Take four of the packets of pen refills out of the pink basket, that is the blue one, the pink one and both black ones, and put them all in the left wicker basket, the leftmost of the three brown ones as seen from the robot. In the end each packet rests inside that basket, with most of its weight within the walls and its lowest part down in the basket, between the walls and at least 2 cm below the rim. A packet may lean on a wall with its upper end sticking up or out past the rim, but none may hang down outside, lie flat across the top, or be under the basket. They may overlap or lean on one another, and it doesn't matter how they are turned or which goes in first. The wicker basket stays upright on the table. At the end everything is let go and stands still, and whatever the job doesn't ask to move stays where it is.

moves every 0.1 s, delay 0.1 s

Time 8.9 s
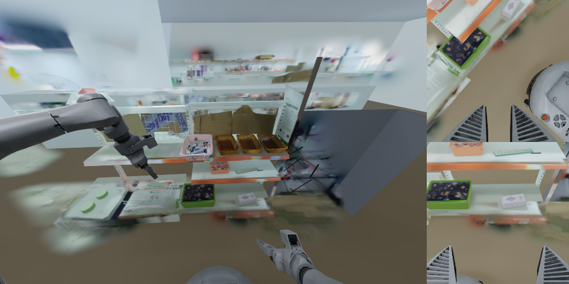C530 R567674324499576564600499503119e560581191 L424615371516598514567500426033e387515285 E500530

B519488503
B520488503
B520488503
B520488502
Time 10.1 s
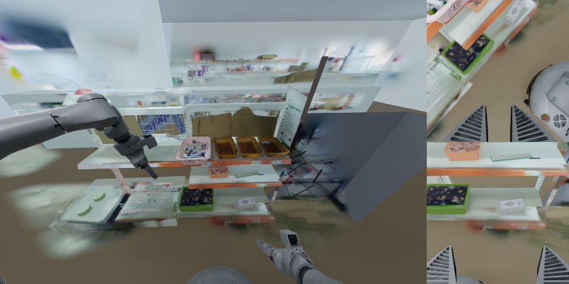C532 R564680316499576564600499502119e556586183 L421620364516598514567500425033e384521279 E500530

B520488503
B520488503
B520488503
B520488502
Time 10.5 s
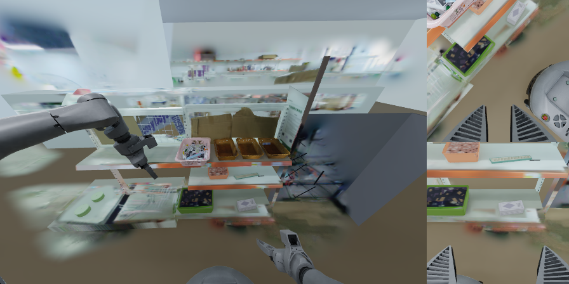C531 R565677316500576564600499501119e555583183 L423617366516598514566500425033e385518281 E500530

B519488502
B519488502
B519488503
B519488503
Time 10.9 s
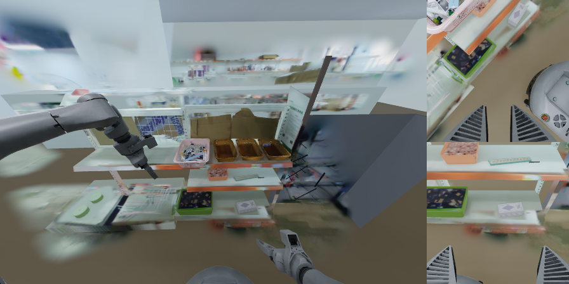C532 R565678316500576564600499502119e556585183 L422619364516598514566500425033e385519279 E500530

B519488503
B519488503
B519488502
B520488502
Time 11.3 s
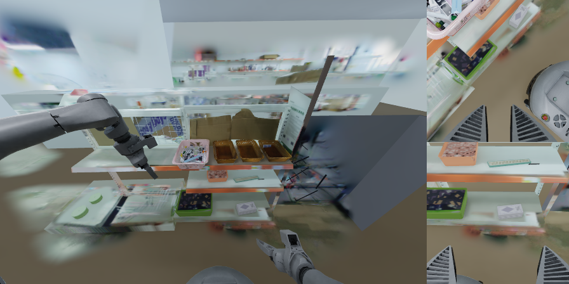C531 R566679316499576564600499502119e557586183 L423620364516598514567500425033e385520279 E500530

B520488502
B520488503
B520488503
B519488503
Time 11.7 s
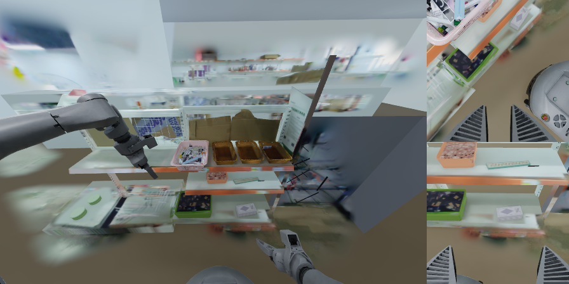C532 R564680316499576564600499502119e556586183 L421620364516598514567500425033e384521279 E500530

B519488503
B519488503
B519488503
B519488502
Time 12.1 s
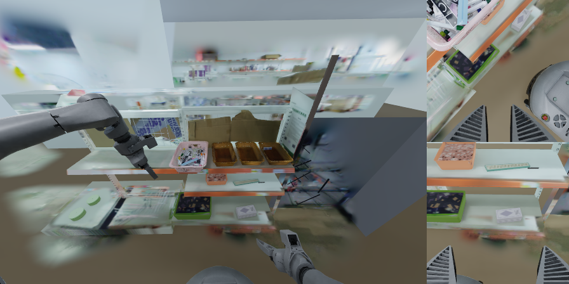C531 R567681320499576564600499502119e559587187 L424621368516598514567500425033e387522282 E500530

B519488502
B519488502
B519488503
B520488503
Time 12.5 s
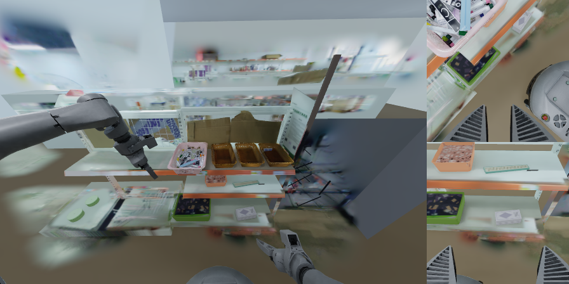C533 R566683315500576564600499502119e557590182 L424623364516598514566500425033e386524279 E500530

B520488503
B520487503
B519487502
B519487502
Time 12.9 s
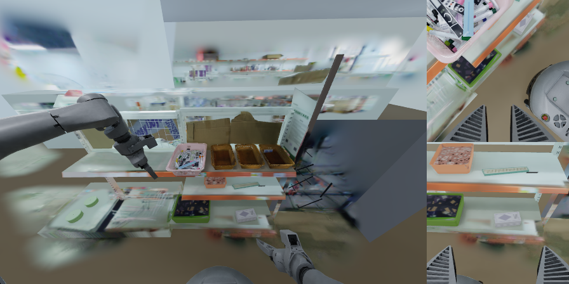C532 R562675316499576564600499502119e554582182 L420615364516598514567500425033e382516278 E500530

B519488503
B519488503
B519488503
B519488503
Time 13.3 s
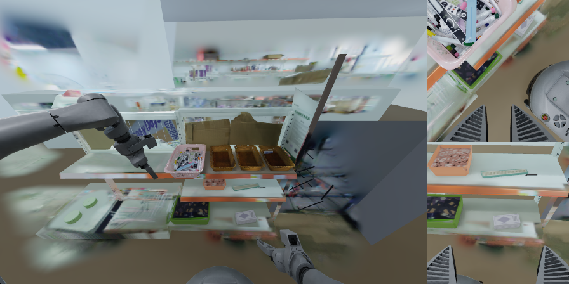C532 R565679317500576564600499502119e556585184 L423619366516598514566500425033e385520280 E500530

B519488502
B520488502
B520488503
B520488503
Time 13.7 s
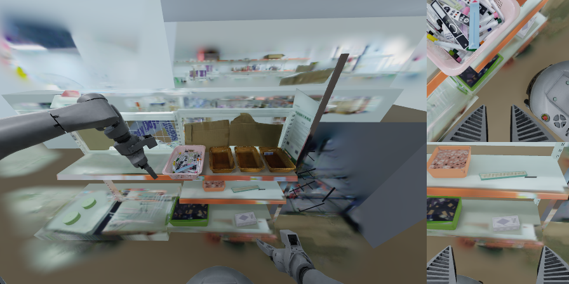C532 R565680315500576564600499502119e556586181 L422620363516598514566500425033e384521278 E500530

B520488503
B519488502
B519488502
B519488503
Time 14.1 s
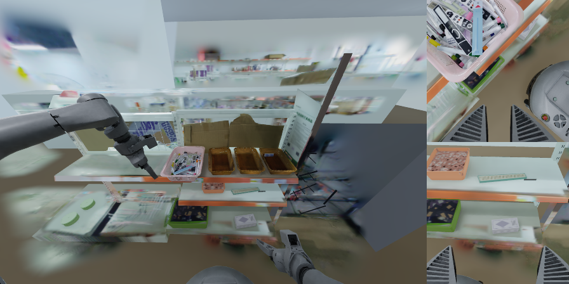C532 R563680314500576564600499502119e554586181 L421620363516598514566500425033e383521277 E500530

B519488503
B519488503
B519488502
B519488502
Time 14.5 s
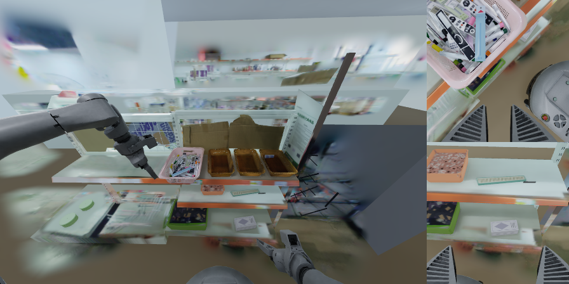C531 R566678318499576564600499503119e558584185 L423618365516598514567500426033e385518280 E500530

B519488503
B519488503
B519488503
B520488502
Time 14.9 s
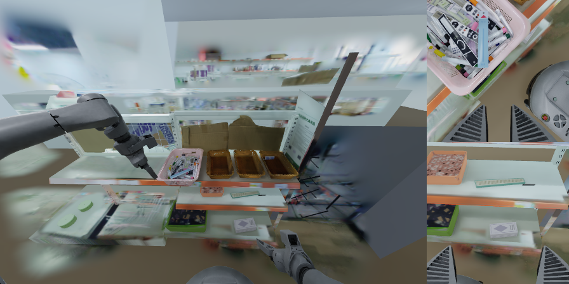C532 R562676315500576564600499501119e553582182 L420616365516598514566500425033e382517280 E500530

B520488502
B520488502
B519488503
B519488503
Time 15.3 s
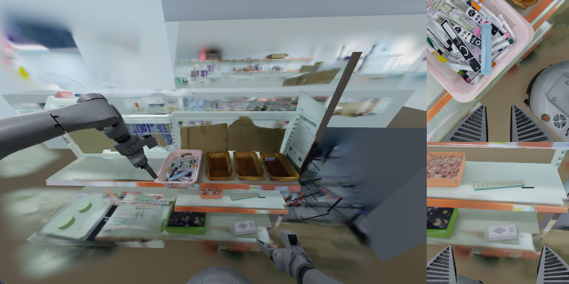C532 R566677314500576564600499501119e556583181 L423617363516598514566500425033e385517278 E500530

B519488503
B519488503
B519487502
B519487502
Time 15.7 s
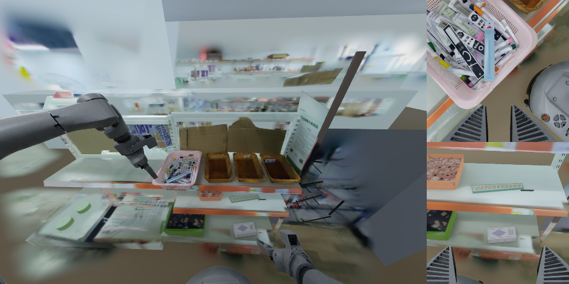C531 R566679319499576564600499503119e560585186 L423619366516598514567500426033e387520280 E500530

B519487503
B519488503
B519488503
B519488503
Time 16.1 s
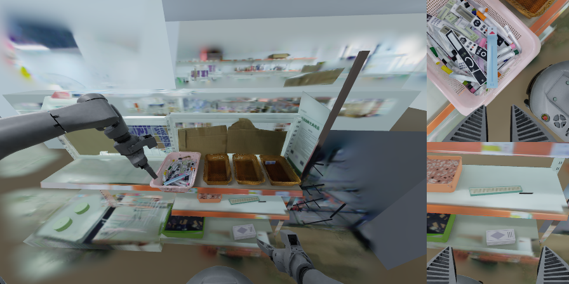C532 R563681318499576564600499502119e555587185 L421621366516598514567500425033e383522280 E500530

B519488502
B520488502
B520488503
B520488503
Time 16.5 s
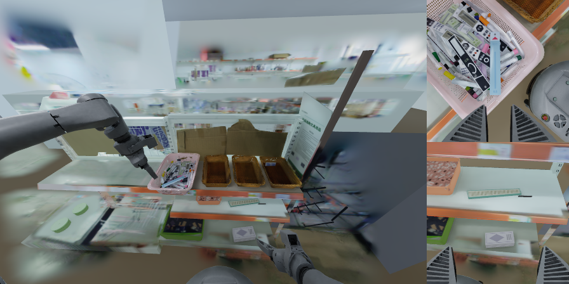C531 R564679317499576564600499503119e556585183 L421619364516598514567500426033e384520278 E500530

B519488503
B519488502
B519488502
B519488502
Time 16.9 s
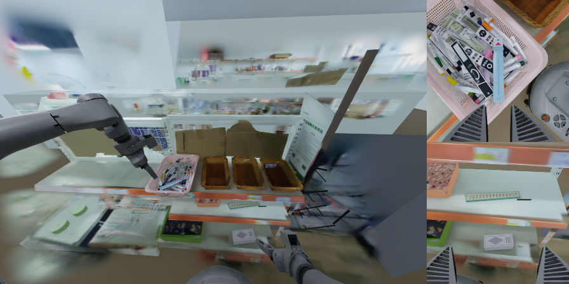C532 R567683310499576564600499502119e559589177 L425623358516598514567500425033e387524273 E500530

B519488503
B519488503
B519488503
B519488503
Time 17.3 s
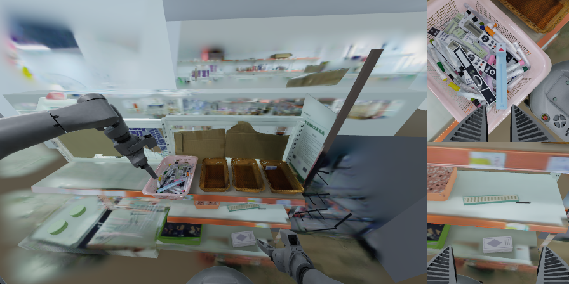C531 R564678317499576564600499502119e556584183 L421618365516598514567500425033e384519279 E500530

B519488503
B519488502
B519488502
B519488502
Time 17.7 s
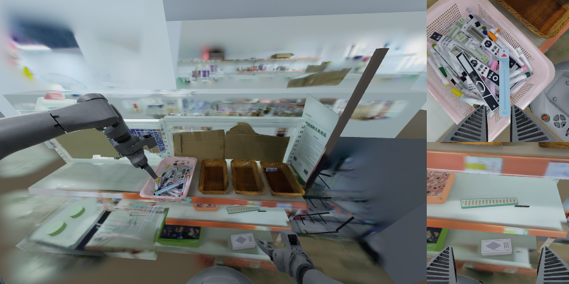C532 R564682315499576564600499503119e556588182 L421622363516598514567500426033e384523277 E500530

B520487503
B520487503
B520487503
B519488503
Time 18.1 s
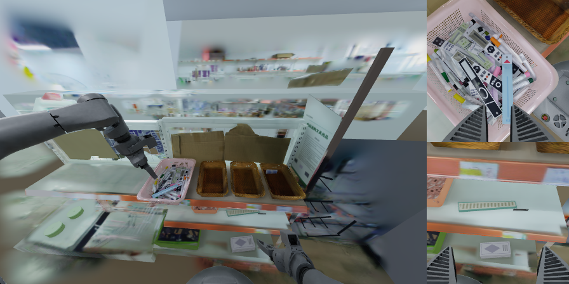C532 R566680315499576564600499503119e558587182 L423620363516598514567500426033e386521277 E500530

B519488503
B515490502
B510493501
B506495500
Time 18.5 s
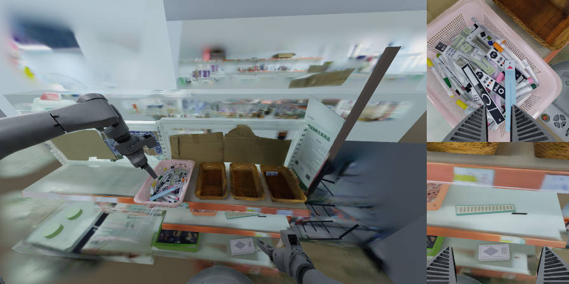C532 R565680316500576564600499502119e556586183 L423620365516598514566500425033e385520279 E500530

hold
hold
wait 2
L499507498499501500500e500501501
L499526491498501501500e500505501
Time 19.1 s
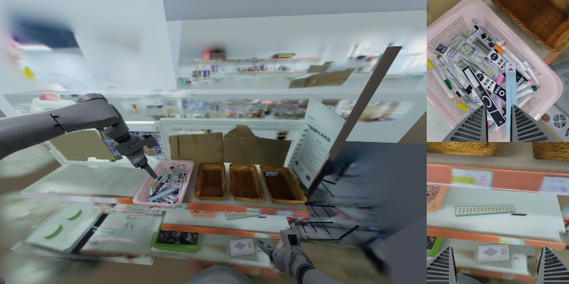C532 R562678320500576564600499502119e553584187 L420619368516598513566499425033e382520284 E500530

L500546485498502501500e499510500
L502556477497502501500e498513499
L503552477e498512498
L503535483e499509498
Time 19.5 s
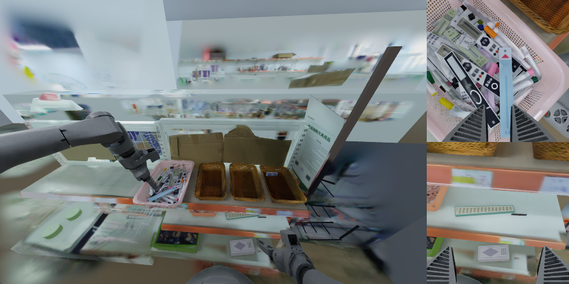C532 R562678320500576564600499502119e553584187 L420639361514598510564499423033e381523284 E500530

L502515492e499504499
L501504497
hold
hold
